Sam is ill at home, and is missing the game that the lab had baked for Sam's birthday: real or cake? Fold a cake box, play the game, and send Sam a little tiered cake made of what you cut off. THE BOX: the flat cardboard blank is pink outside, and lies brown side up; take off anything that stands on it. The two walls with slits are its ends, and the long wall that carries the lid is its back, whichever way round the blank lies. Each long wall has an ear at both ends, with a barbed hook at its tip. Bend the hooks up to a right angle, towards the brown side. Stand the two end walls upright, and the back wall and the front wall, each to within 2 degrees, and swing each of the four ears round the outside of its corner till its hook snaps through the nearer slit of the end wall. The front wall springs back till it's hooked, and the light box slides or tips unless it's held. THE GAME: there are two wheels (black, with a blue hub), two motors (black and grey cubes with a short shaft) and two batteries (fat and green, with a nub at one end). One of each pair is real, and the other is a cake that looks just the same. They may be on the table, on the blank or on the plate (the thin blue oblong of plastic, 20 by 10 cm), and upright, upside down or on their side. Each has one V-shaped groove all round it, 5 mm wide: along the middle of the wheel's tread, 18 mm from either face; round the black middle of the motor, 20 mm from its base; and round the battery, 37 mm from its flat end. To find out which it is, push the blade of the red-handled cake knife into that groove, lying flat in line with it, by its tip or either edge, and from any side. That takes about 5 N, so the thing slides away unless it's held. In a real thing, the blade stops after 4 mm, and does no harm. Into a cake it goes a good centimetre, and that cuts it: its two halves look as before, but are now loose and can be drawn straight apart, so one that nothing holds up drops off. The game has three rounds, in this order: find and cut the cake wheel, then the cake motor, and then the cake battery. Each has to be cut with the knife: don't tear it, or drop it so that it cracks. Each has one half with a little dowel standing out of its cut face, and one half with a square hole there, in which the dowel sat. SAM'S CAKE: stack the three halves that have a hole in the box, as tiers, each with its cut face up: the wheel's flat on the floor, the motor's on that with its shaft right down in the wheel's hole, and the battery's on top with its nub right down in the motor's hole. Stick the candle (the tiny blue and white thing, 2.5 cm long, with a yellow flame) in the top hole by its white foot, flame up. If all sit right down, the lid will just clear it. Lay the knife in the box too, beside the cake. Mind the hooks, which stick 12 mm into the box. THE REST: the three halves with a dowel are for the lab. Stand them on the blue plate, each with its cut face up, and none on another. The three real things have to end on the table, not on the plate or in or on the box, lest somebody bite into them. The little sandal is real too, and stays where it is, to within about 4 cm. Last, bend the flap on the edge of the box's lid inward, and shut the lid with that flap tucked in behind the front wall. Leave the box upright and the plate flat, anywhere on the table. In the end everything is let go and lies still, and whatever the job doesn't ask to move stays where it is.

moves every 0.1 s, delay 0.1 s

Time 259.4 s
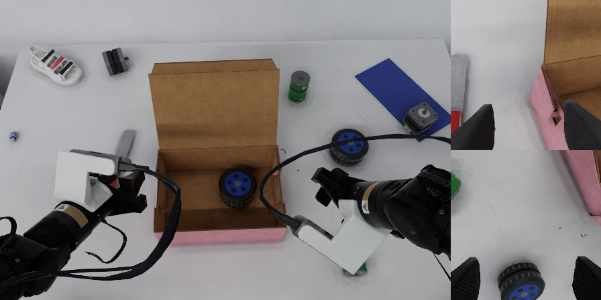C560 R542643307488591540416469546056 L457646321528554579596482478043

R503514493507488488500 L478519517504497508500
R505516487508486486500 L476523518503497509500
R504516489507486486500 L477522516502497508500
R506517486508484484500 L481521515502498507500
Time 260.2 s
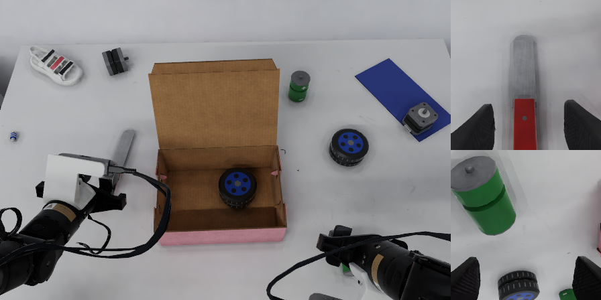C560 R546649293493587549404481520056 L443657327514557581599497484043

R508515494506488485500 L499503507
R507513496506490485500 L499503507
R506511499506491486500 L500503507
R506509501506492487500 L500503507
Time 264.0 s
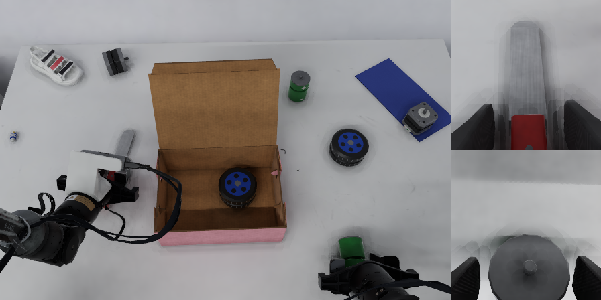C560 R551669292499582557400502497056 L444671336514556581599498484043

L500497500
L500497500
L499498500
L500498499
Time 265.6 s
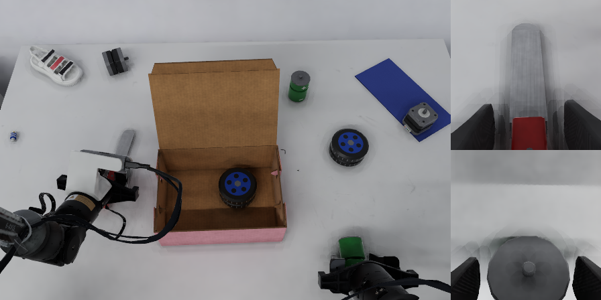C560 R551669292499582557400501498056 L444671336514556582599499484043

R500500500501500500460 L500500500499500500460
R500500500500499500460 L500501500499500500474
R500501500500499499463 L500502500499500500480
R499501499500498499463 L500501500499500500480
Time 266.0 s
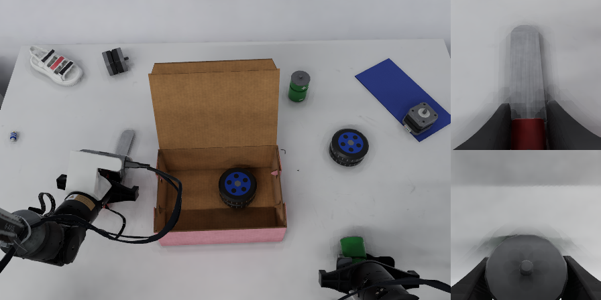C560 R552669292500582557400500500039 L444670336514556582599499484021

R499501499500498499463 L500501500499500500480
hold
hold
hold
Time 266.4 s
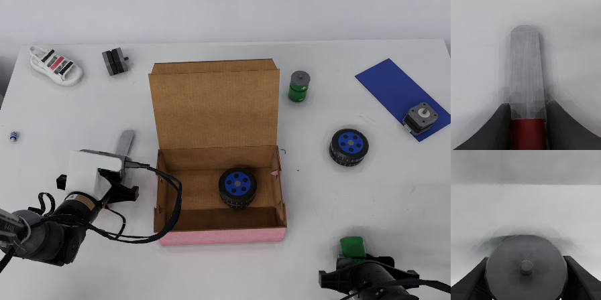C560 R552669292500582557400500499039 L444670336514556582599499484021

hold
R500492500 L500493501
R500484500 L500486500
R500477500 L500479501
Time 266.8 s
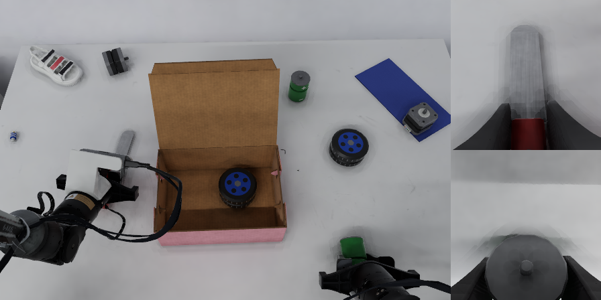C560 R552669292500582557400501498038 L444670336514557581599499484021

R498473501 L500475502
R493477500497507506490 L500474503
R488482499494513511490 L500475502
R485485499493516514490 L498468498503501505490
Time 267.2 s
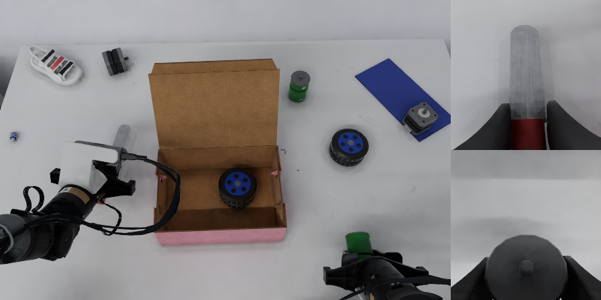C560 R552662292502583556400500502038 L444663336514557581599499484021

R485486500493516515490 L496462494504502510490
R487488500494513513490 L495465494504503512490
R486488500495511512490 L499466489503505510490
R486488501495511512490 L504466484502507509490
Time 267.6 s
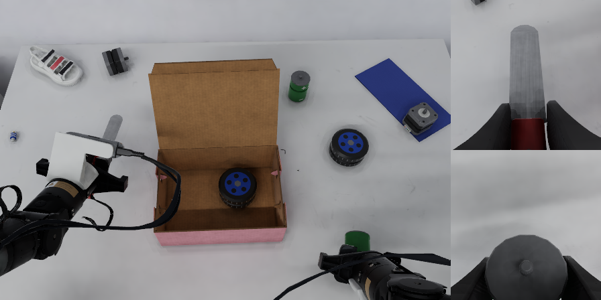C560 R550659291502587549403491521038 L442652333510556582598509482021

R485487502495512513490 L507463480502509508490
R486489503497508511490 L506475487502507506490
R485489502497508512490 L511480484501509505490
R484488503496510514490 L516481480500512505490
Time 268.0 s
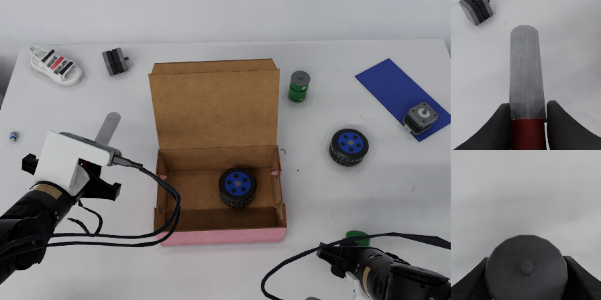C560 R549657291502590543407486534038 L444641327513555582595517473021

R483487503495511515490 L519480477499514505490
R481485503495512516490 L522481475498516506490
R480484503494514518490 L525483473497518507490
R481485504496511516490 L519490480498514506490
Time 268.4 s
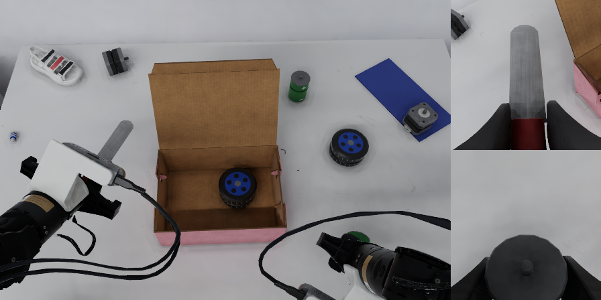C560 R547656290499593536414481547038 L450634319524556579588521458021

R480484504496512517490 L520493480497516506490
R479482505495514519490 L523493478496518506490
R477480505494516522490 L529492475495522505490
R476479505493517523490 L531494474494523503490
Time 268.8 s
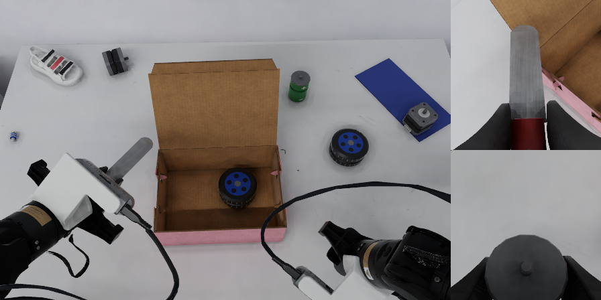C560 R545654289494596527425478562038 L457630311535560572577526441021

R476479506493517523490 L531496475493524501490
R475478507494518524490 L532498475492524500490
R475477508494518524490 L532498476492524499490
R475476508495518525490 L532499477491523498490
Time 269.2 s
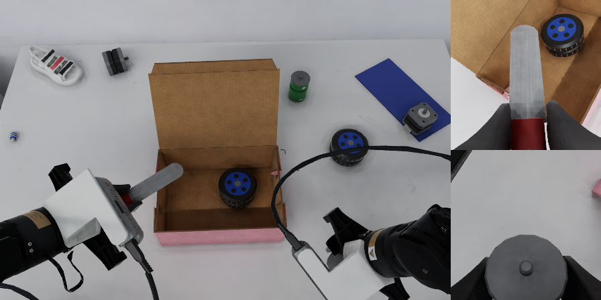C560 R542651288483597517442476578038 L466628302550565557557525422021

R475475509495518525490 L532502478490523497490
R476475509495518525490 L532503479488523496490
R476474510495519526490 L533503479487524494490
R476473510496519526490 L533502479487524492490
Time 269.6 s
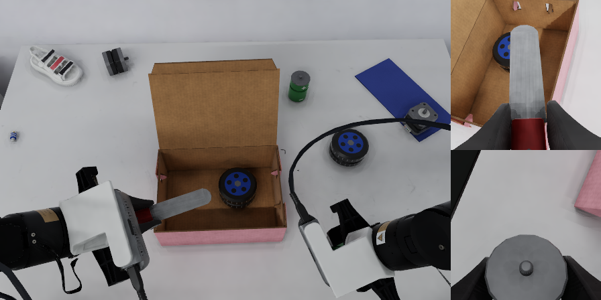C560 R538648286468594510462477590038 L474627296563567540535521409021

R476473510496519527490 L534502478486524490490
R477474510495519527490 L535500478485524489490
R478475509495518527490 L531499480485521489490
R478474509495518527490 L527498482486518489490
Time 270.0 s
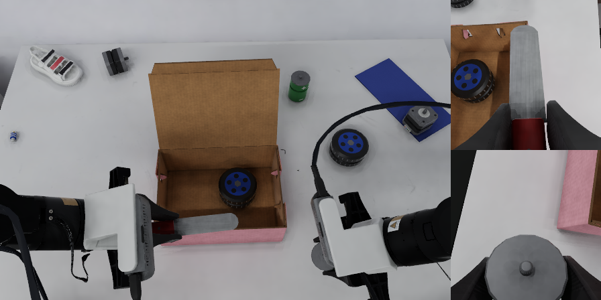C560 R534643287450586510483479596038 L482628292572566519513513402021

R478474508495518527490 L520497485488512490490
R479473508494519528490 L515496487490508492490
R479472508494518528490 L511495488490505493490
R480471509494518529490 L510496488490504494490
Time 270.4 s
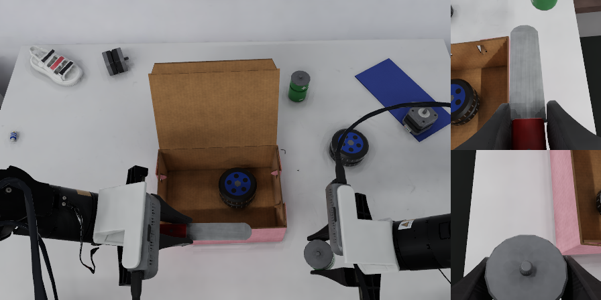C560 R530640286435575511502487599038 L485628291576565510504510401021

R481471510495517528490 L516496488490504494490
R483472510496516526490 L521497488490503494490
R484472511497514523490 L522497490491503494490
R488476511498511518490 L517497493492501495490
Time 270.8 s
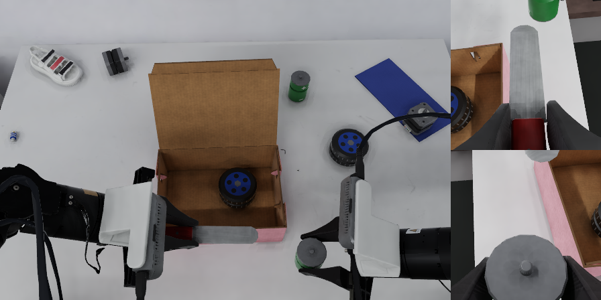C560 R526637285422561515516496599038 L488628290577564506502508400021

R491478511499508513490 L515497494493501496490
R493480511501507510490 L515497494494501496490
R494482510501506509490 L515497494494501496490
R494482510501506509490 L516497494494501496490
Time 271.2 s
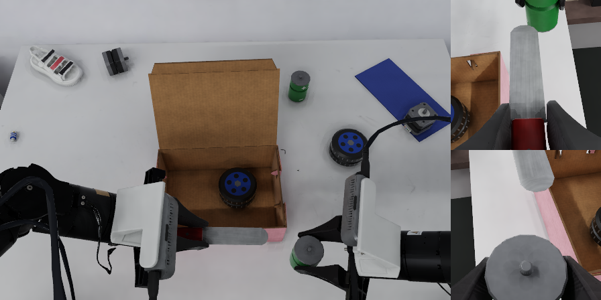C560 R525636286420557517520499598038 L491628289577563506502507400021

R494482510501506509490 L516497494493500496490
R495484509500505508490 L513497494493500496490
R496487507500504507490 L510497494494500496490
R497490505500503505490 L508497494494501496490
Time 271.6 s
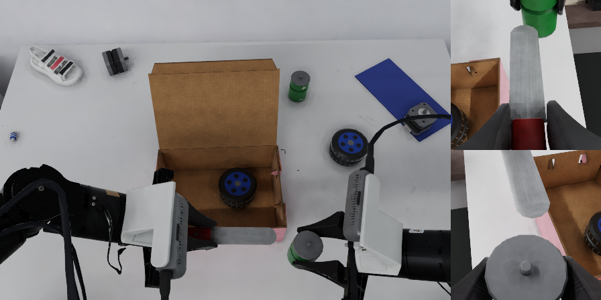C560 R524634287418553520523500597038 L494628290577563506502507400021

R497493503501501503490 L507497493494501497490
R498496501 L506497493494501497490
R499498501 L506497493494501497490
L505498494495502497490
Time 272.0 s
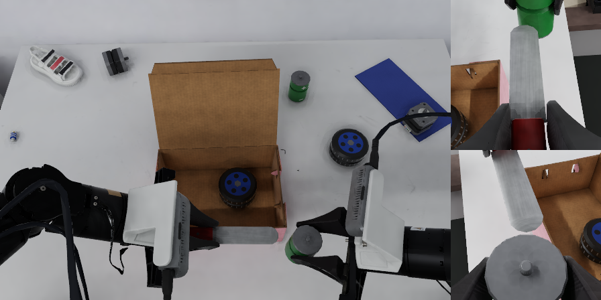C560 R523632288417551522525500597038 L494628290578562506503505400021

L504498494496502498490
L502499495498502499490
L501499497
L500500498
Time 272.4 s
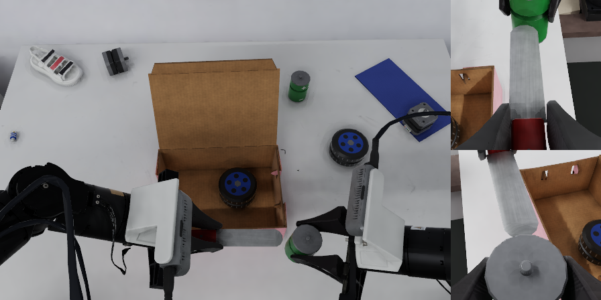C560 R523632288417551522525500597038 L496628289579561503502502400021

hold
hold
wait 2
L502502499500500498490
L504504498501501496490
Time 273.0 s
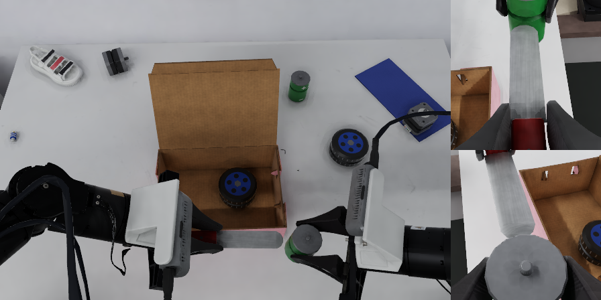C560 R523631288416550522525500597038 L496628288579561502502501400021

L504505498501501496490
L503506499
L502505500
L500505501
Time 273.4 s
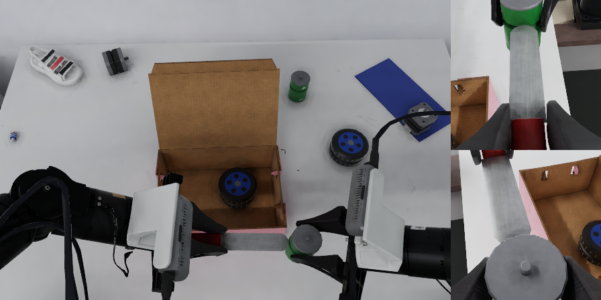C560 R523631288416550522525500597038 L497628287582557501500502400021

L499505501
L500505501
L501505501
L502504501
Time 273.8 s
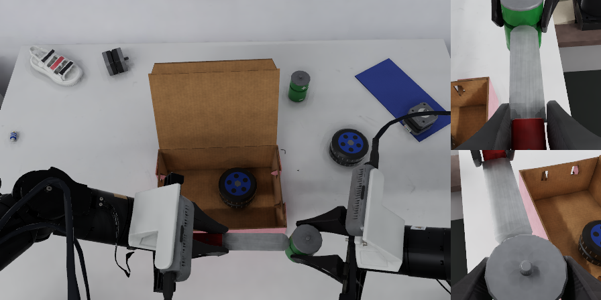C560 R523631288416550522525500597038 L498628287582557501500502400021

L503503500
L503502500
L502502500
L502502499
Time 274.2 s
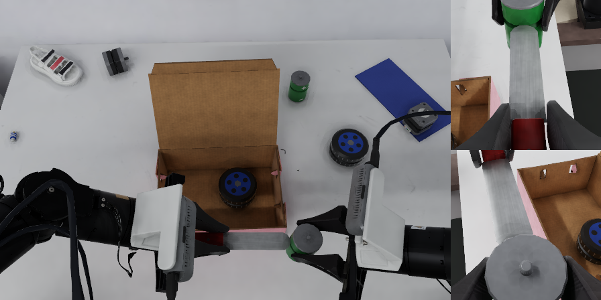C560 R523632289417551522526499597038 L498628288582557502501503400021

L502502499
L502502499
L501501499
hold
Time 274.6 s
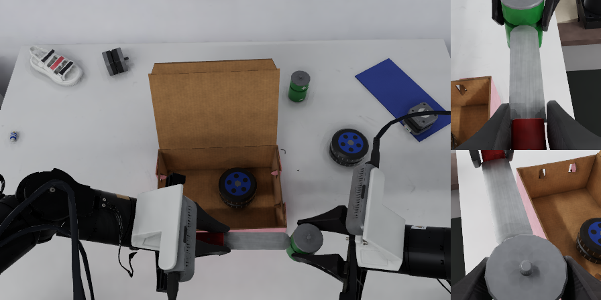C560 R524632289417551522526499597038 L498629288582558502501503400021

R499499498
L499503500
L496504501499500499490
L496504500
L498502500
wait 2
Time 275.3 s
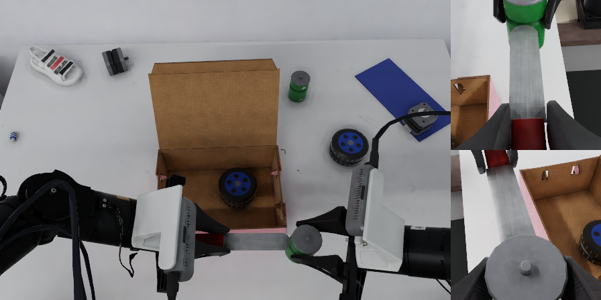C560 R523632288416551521525500597038 L498630288582557502501502400021

hold
L499500500
L501500499
L502500499
L503500500
L503500500
L502500500
L502500500
hold
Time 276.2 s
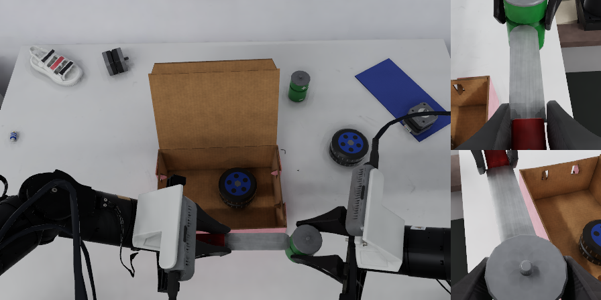C560 R523632288416551522525500597038 L498630288582557502501502400021

hold
hold
hold
hold
hold
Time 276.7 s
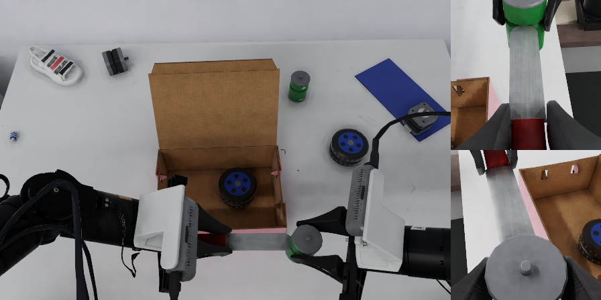C560 R523632288417551522525500597038 L499630288582557502501502400021

hold
L501500500
L503500500
L504500500
R499499499 L505500500
R498498498499499501490 L506500499499500499490
R497497498 L506499499
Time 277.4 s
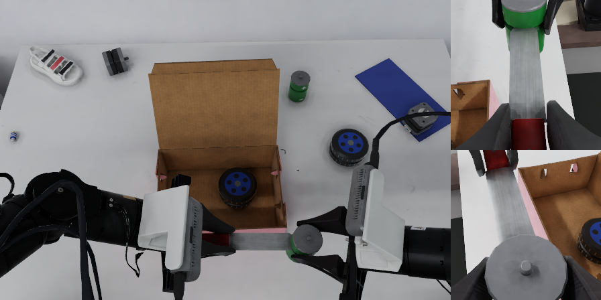C560 R524632288417551522525500597038 L500630288582557502500503400021

R497496497499499502490 L507499499
R496495496499498503490 L508498498499500498490
R495494495500497503490 L509497498
R494494495500497504490 L508497497
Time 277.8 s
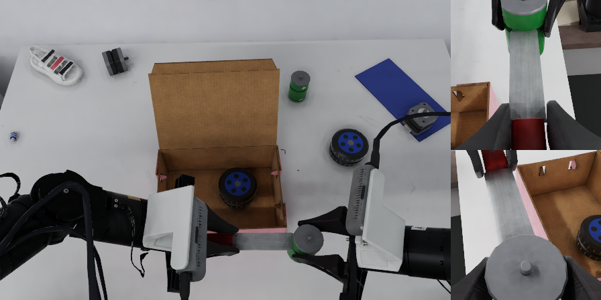C560 R524632289418552523526500596038 L501630288582557502501503400021

R493493494499497504490 L507496497
R493493494499497504490 L506496497
R493492494499497504490 L505495497
R493492494499497504490 L505495497
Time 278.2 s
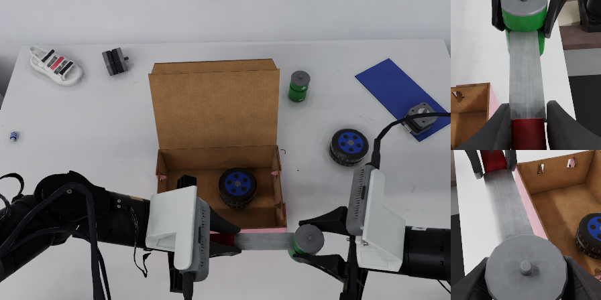C560 R524633289418552523527500596038 L502630288582557502501502400021

R493492494499497504490 L505495497
R493492494499496504490 L505495497
R493492494500496504490 L505495497
R494493495500497503490 L501496498
R495495496500498503490 L496497498
R496496497500498502490 L492497499500501499490
R498497499 L489498499
R498498499 L485498499
R499498499 L481499499
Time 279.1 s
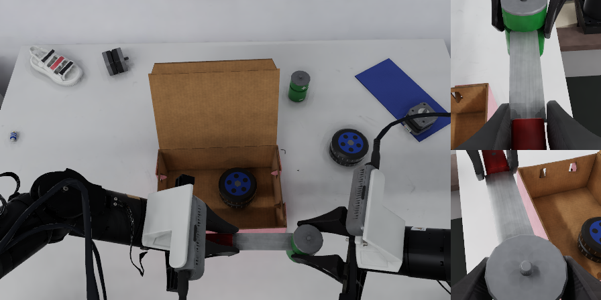C560 R523632288416550522526501597038 L501630288583556501500501400021

L469500500
R502503503 L458501502
R509507514499505497490 L470504509503500510490
R514510524496508496490 L489504513504502517490
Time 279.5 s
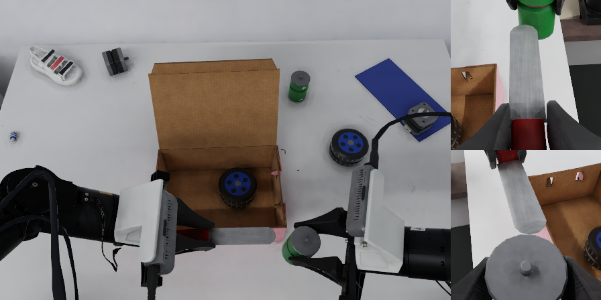C560 R522630287415548521524502597038 L492630290582557503502502400021

R518512535494511496490 L500504518504502519490
R521513541492512496490 L502505523503499518490
R523514543492513497490 L502506524504498517490
R516511529494509497490 L500503518504498511490
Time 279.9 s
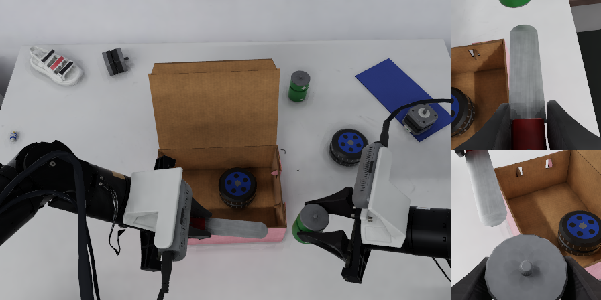C560 R527633297419552526535507594038 L492631294569572501496505400021

R516510528495508497490 L499502519505497511490
R518510532494507498490 L500502521505498513490
R522512539494509498490 L501502524506498515490
R516509527496506498490 L499500519506498511490
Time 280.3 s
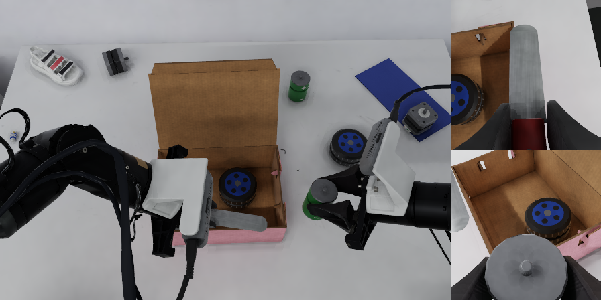C560 R532635308422554530544513589038 L493633299558581502494506400021

R516509526496505498490 L498500519506498511490
R518509530496505498490 L499499521506499512490
R521510536496506498490 L500499524507499515490
R522510537497506498490 L498498523507499513490
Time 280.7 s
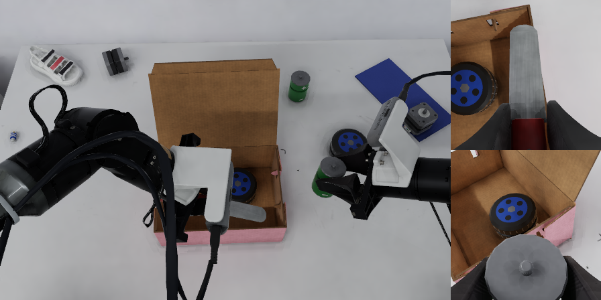C560 R537638318424556533550517585038 L494634304547588503493508401021

R522510537497506497490 L497497520507499511490
R523510538498505497490 L496496519508499510490
R523509538499505497490 L496501515506499509490
R523508537500504497490 L494506511504499508490
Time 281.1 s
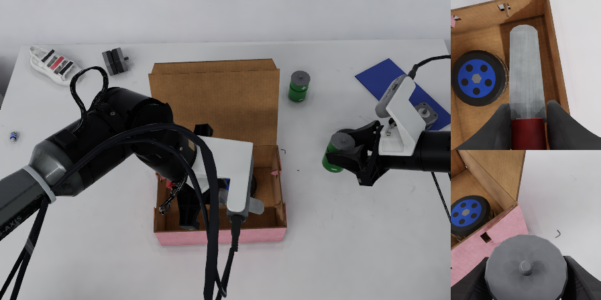C560 R544642332427558536556521580038 L496636308535594505491508401021

R523506537501504497490 L494510509502500507490
R523505537502504496490 L493511508502501506490
R523504537502504496490 L494510508502501506490
R523503537503504496490 L493510508502501506490
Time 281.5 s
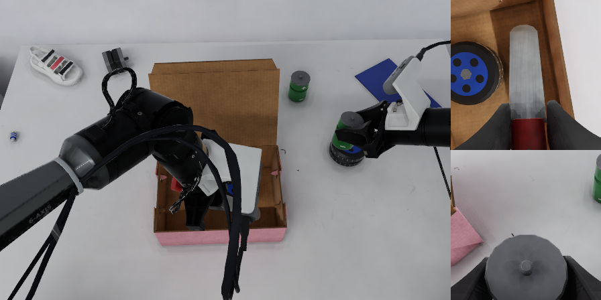C560 R550646345429559538560521577038 L496643308527596500489503401021

R523502538504504496490 L493503508503501505490
R524501538504504496490 L493497509505500502490
R524500538505503496490 L493492508506500501490
R525498538506503495490 L494490508506500500490
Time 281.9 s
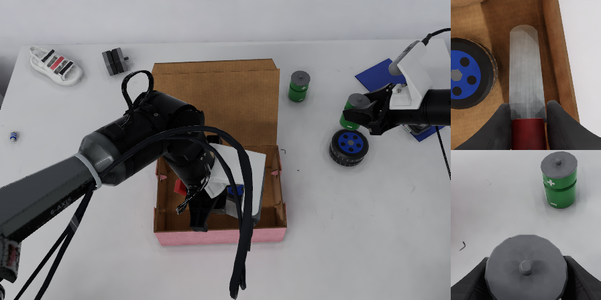C560 R556650358432560542563520575038 L496647309523597497488500401021

R525496539507503495490 L494490508506500500490
R524494539507503495490 L494490508506500500490
R524493539508504494490 L494491507506499500490
R525491539509504494490 L496493505504499500490
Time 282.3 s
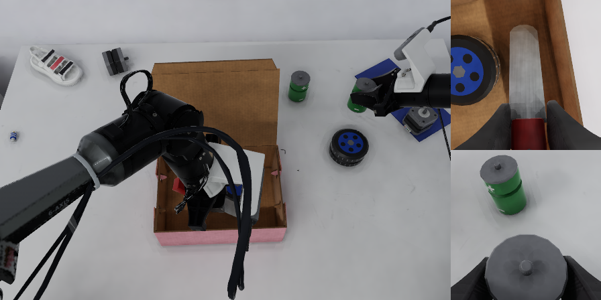C560 R563655371434560545566517574038 L495646309523597499488502401021

R526490540509504494490 L497496503
R526487539510504494490 L498499502
R524484535510504494490
R521481530510503494490
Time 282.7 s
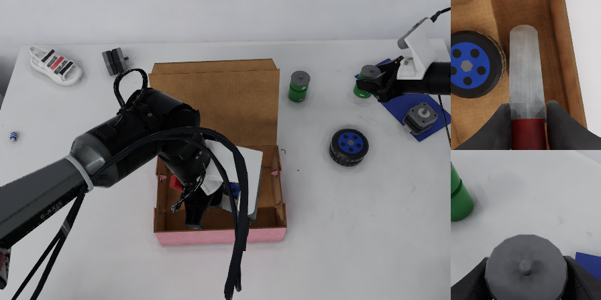C560 R568659383437559550568512572038 L494644310523597502488505401021

R516478521509502495490
R515476518509503495490
R514474517509503495490
R514473518509503495490
